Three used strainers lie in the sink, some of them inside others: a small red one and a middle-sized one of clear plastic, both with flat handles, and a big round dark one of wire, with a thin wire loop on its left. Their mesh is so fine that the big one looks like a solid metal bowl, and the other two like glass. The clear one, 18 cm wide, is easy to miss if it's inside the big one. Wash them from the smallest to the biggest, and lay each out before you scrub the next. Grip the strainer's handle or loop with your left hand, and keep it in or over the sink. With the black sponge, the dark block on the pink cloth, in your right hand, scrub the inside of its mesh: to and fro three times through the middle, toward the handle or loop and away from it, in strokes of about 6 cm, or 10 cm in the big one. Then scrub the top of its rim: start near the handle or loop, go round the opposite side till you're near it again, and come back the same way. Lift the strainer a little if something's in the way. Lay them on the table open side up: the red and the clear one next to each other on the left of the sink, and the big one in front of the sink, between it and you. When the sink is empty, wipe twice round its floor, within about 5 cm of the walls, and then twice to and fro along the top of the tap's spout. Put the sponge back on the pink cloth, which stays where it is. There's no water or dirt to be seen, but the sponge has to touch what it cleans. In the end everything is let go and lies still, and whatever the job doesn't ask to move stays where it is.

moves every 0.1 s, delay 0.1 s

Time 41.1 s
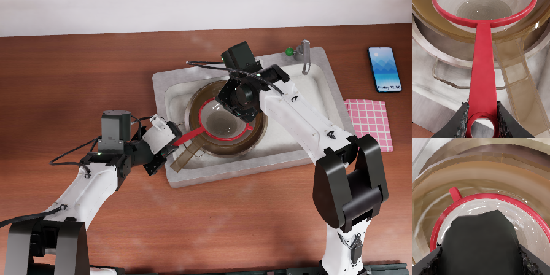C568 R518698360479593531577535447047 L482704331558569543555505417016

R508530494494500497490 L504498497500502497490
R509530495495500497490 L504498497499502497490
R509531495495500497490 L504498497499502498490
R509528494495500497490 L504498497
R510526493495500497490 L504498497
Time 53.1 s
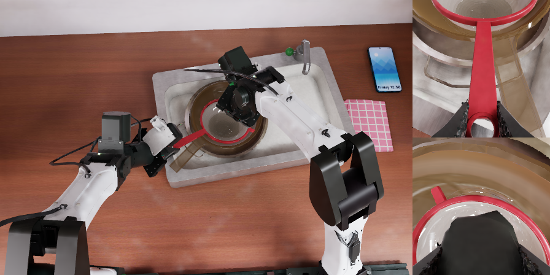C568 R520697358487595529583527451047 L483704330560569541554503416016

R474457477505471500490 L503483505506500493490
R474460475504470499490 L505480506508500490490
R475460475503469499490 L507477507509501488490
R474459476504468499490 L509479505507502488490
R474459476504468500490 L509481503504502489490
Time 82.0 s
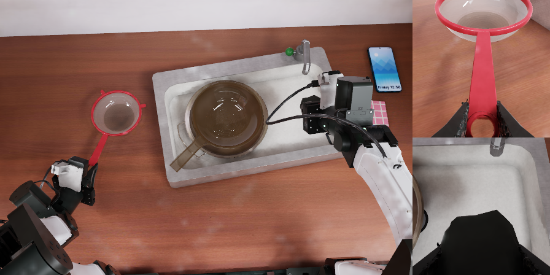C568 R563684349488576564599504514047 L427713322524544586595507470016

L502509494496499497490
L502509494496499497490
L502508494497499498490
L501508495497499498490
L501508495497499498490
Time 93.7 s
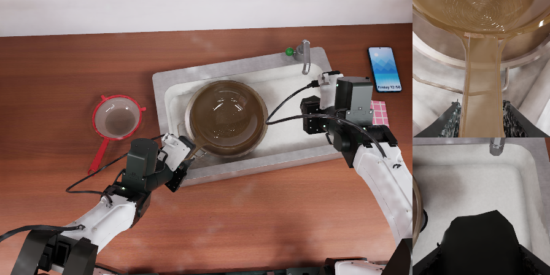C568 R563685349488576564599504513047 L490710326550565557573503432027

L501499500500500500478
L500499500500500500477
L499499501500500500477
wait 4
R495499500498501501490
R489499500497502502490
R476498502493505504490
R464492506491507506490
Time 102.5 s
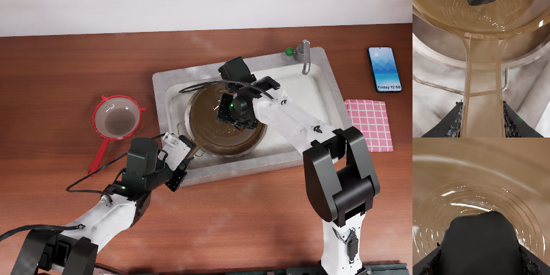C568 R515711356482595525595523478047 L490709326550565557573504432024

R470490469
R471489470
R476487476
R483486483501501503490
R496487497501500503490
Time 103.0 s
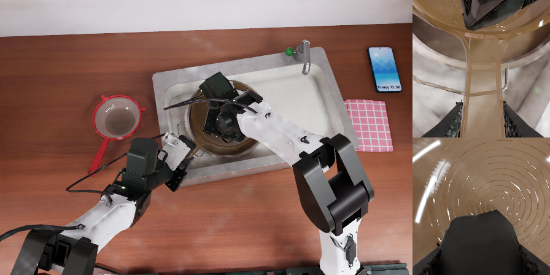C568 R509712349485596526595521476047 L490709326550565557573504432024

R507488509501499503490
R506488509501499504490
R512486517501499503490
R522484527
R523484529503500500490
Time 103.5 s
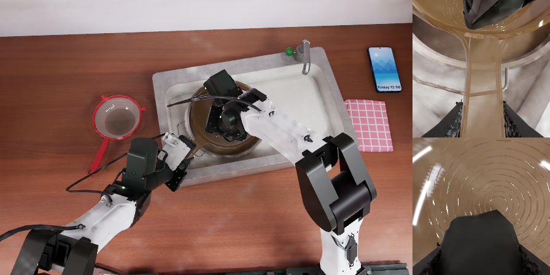C568 R511712351482595524594524476047 L490709326550565557573504432024

R522479531504499500490
R518473529503497500490
R516472529504498500490
R515472528506500500490
R514474523507500498490
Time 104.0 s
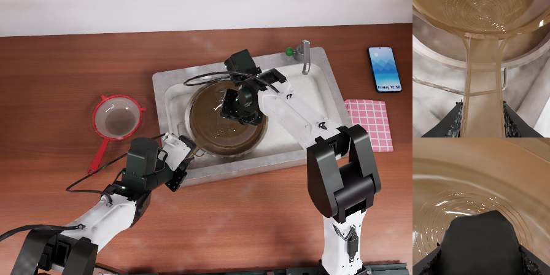C568 R519708359480596521594525476047 L490709326551565557573503432024

R502487509506501498490
R491498498506501498490
R488503493505501498490
R482504483504502497490
R473506473
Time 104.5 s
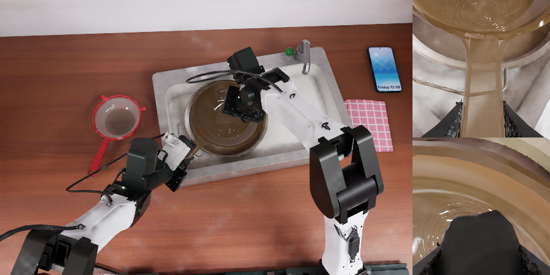C568 R519708360481595525594525477047 L490709326550565557573503432024

R473504473
R472494473
R470489470501502502490
R471489471500501503490
R476487477500501504490
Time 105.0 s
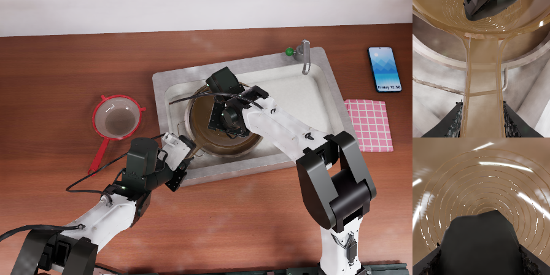C568 R511712351485595526595521477047 L490709326550565557573503432024

R483486484501501504490
R495487497501500504490
R506488509501499503490
R506488509500499504490
R512486517501498503490
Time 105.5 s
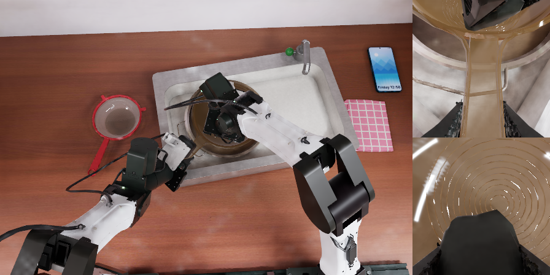C568 R509712349483595524594523476047 L490709326550565557573503432024

R520485526
R522484529503500500490
R518481527503499500490
R511479521503498500490
R509477521504498500490
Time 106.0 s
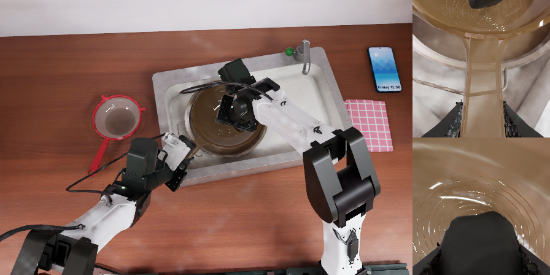C568 R517711356482596523594524475047 L490709326551565557573503432024

R511477522505499500490
R511478522506500499490
R511479520506501499490
R509482517505501498490
R506485513505502498490
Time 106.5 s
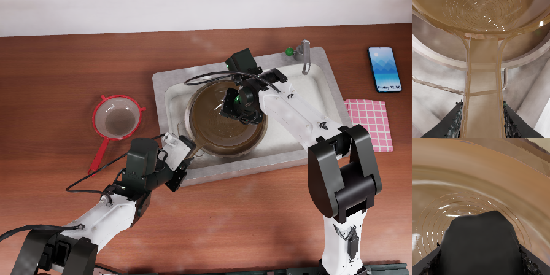C568 R519708359480596522594525478047 L490709326551565557573503432024

R503488510505502498490
R502489508505502498490
R500491506505502498490
R501491506505502498490
R501491506505502498490
R501491506505502498490
R501491506505502498490
R501491506505502498490
R501491506505502498490
R501491506505502498490
R501491506505502498490
R498485502505502498490
R494480499505501498490
R491470493506497497490
R488459488508494496490
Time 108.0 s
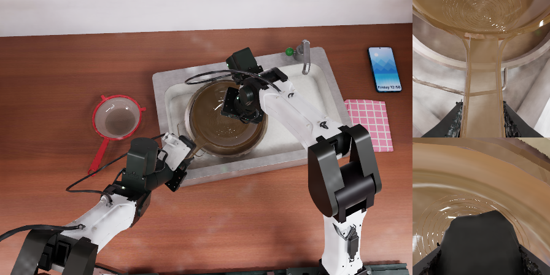C568 R519708359480596522594524478047 L490709326551565557573503432024

R486450485510487496490
R486442487513481496490
R489440488514477496490
R490443487514475495490
R490445486514473495490
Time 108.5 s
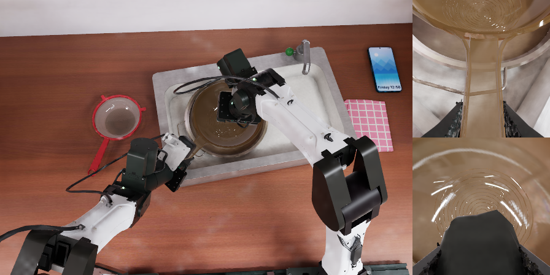C568 R515699353483596523598519496047 L490709326551565557573503432024

R489446485514473495490
R489450483514473495490
R489455480514473495490
R489465476513472495490
R489474472512472494490
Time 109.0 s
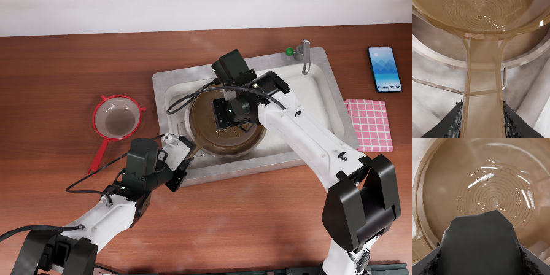C568 R511689345481595527595510529047 L490709326551565557573503432024

R488478473513473494490
R487479473513473495490
R488478474513473496490
R488478474513474496490
R490488478512477497490
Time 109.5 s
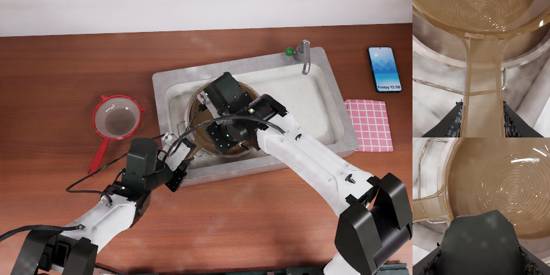C568 R507690333480594528580499560047 L490709326551565557573503432024

R491496483511481498490
R495496489509487498490
R497496494507492499490
R496493498507495502490
R496494499506497502490
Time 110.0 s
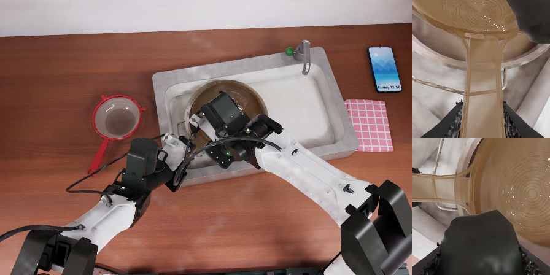C568 R505696327479593529567492573047 L490709326551565557573503432024

R497494498505498502490
R496492499505498502490
R497493499504499502490
R497493499504499502490
R498496499503499501490
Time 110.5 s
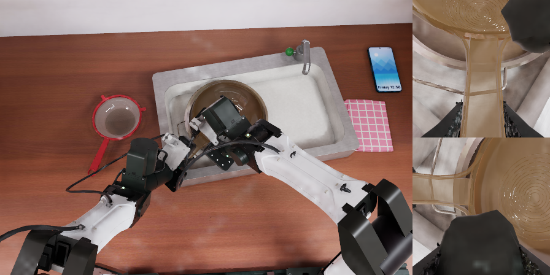C568 R505698328477592531567491574047 L490709326551565557573503432024

R499498499
R499500499
R499499498
R500499497
R500499496
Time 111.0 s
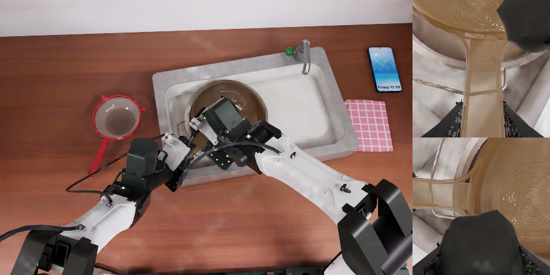C568 R504698328476591533566491574047 L490709326550565557573503432024

R500499496
R500499496
R500499496
R500499496
R500499496
R510494495503500501490
R520488495504501503490
R533487493505500502490
R543485495505501501490
R532485496505500501490
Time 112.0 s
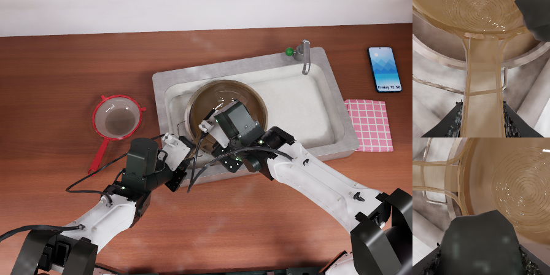C568 R511698327475590535567490573047 L490710326550565557573503432024

R529485502505498502490
R531485507506497502490
R528485507506497502490
R526486513505497501490
R524486520505496501490
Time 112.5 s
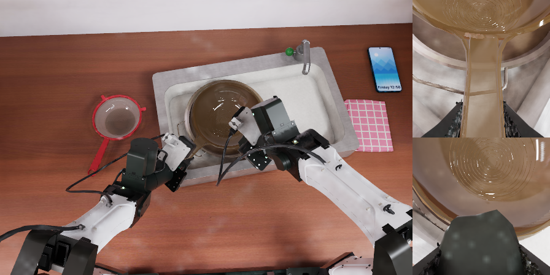C568 R526697329476589538569488572047 L490710326550565557573503432024

R522486522505497501490
R521486529505497501490
R520486536504497501490
R512483533505497502490
R503476537506495504490
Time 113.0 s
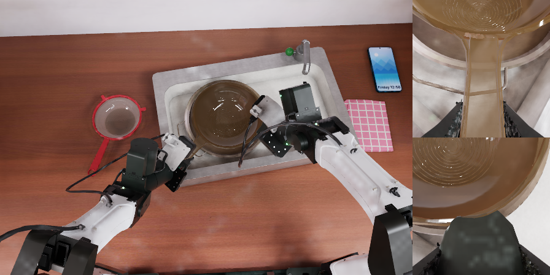C568 R538700338477590537569488571047 L490710326550565557573504432024

R497474541506495505490
R496475537505496505490
R488474538506496506490
R481473540505496507490
R481476535505496506490
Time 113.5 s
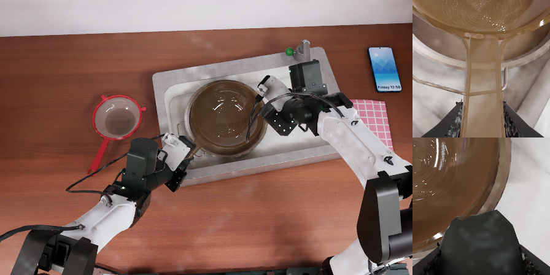C568 R540699352475589537568489572047 L490710326550565557573503432024

R474476534504496507490
R467474535504496507490
R467472534505496507490
R459472529505495509490
R454475526504495510490
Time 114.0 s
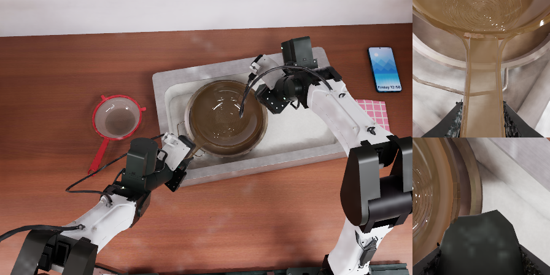C568 R536698365472589537567490574047 L490710326550565557574503432024

R458478521504496509490
R452479514503495510490
R443479510503494511490
R446480506502494510490
R442484499501495509490
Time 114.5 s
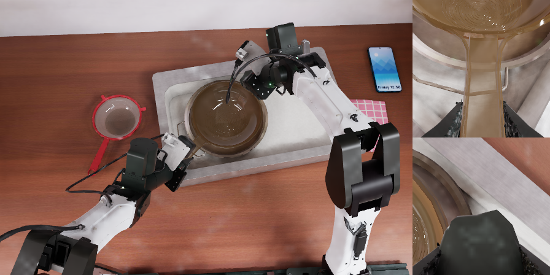C568 R524697374467586539566491575047 L490710326550565557573503432024

R441485495500496507490
R447484493500495507490
R441485483498494507490
R434486474496492508490
R443487476496493508490
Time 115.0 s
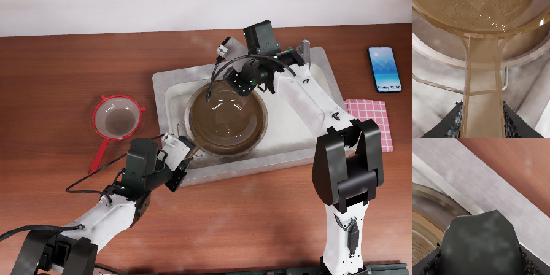C568 R514696375466585541565490575047 L490710326550565557573503432024

R452488472494494508490
R458486468493495508490
R465484473495497507490
R466484468496497507490
R466484462496497507490
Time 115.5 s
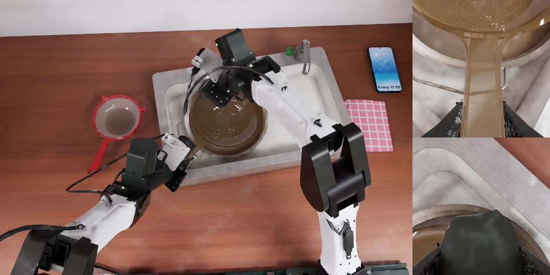C568 R500696366459585532561499579047 L490710326550565557573503432024

R472483466496497507490
R476486459496497506490
R482488455496498505490
R487485463497499504490
R491486464499500504490 L499499501
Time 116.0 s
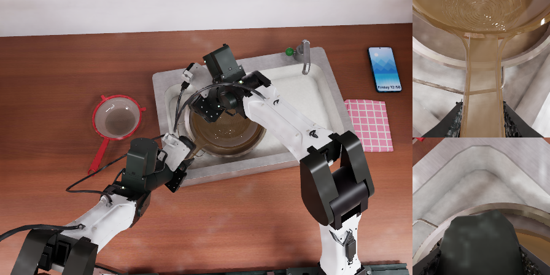C568 R493697355456585528559504581047 L490710325551565556573502431024

R496487466502500504490 L499499502
R500487464502500502490 L498499502
R499486469503500502490 L498499502
R497485479503501502490 L498499502
R496485486 L498499502
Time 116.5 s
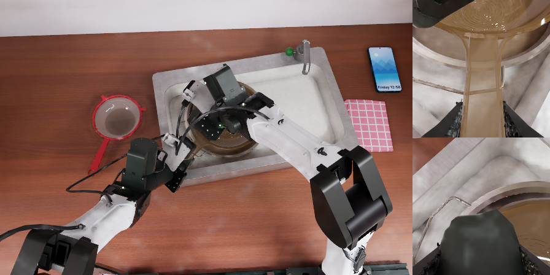C568 R494698344454584529558504581047 L490710325551565556573502431024

R495484491 L498499502
R495489491501500501490 L498499502
R494492491 L498499502
R494495490500499501490 L498499502
R494498490499499500490 L498499502
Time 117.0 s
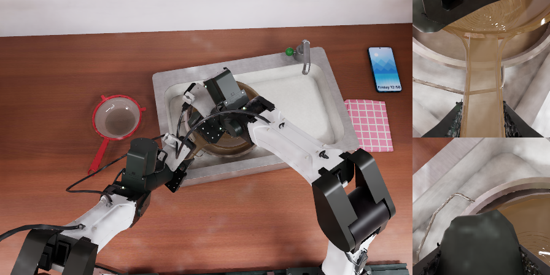C568 R494698344454584529559504581047 L490710325551565556573502431024

R494500490 L499499501
R494503489498499500490 L499499501
R494506489497498499490 L499499501
R494505489497499499490 L498499502
R494505489497499499490 L498499502
R494505490497499499490 L499499501
R494505489497499499490
R494505490497499499490
R494505490497499499490 L498499502
R494505490497499499490 L498499502
R494505489497499499490 L499499502
R494505490497499499490
R495505490497499499490
R495505490497498499490
R495505490497498499490
R495505490497498499490
R494504490
R494504491
R494504491
R494504491
R494504491
R495497505502500501490
R496489518506501502490
R497489518506502501490
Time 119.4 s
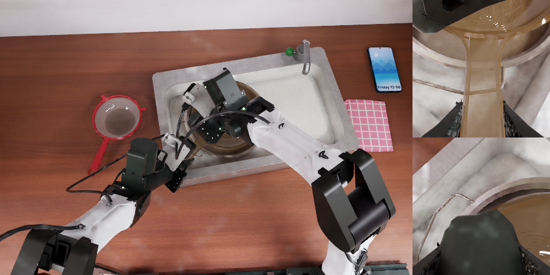C568 R493698344454584529559504581047 L490710325551565556573502432024

R499488531506502499490
R502487543507502496490
R503487537507502496490 L502499498
R513488541508503494490 L502499498
R520488547508505492490 L502499498
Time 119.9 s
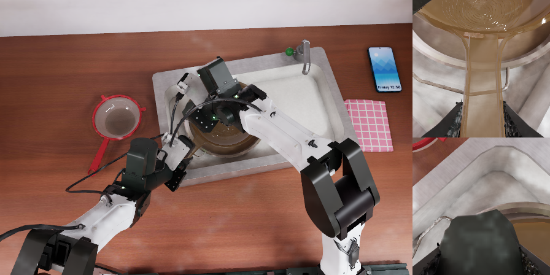C568 R490697351454584530557502582047 L489710326549565558574504433024

R520488545508505493490 L503499498
R528486542508506493490 L503499498
R534483543508506492490 L503499498
R532484539508506493490 L503499498
R539481538509506494490 L503500497
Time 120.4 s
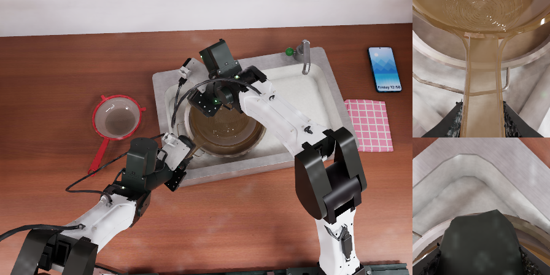C568 R494697362460585533558497581047 L489710326549565558573505432024

R544479536508506494490 L503500497
R537480529507505495490 L502500498
R539477526507504496490 L501500498
R539473520506503498490 L501500498
R536471518506503499490 L502500498
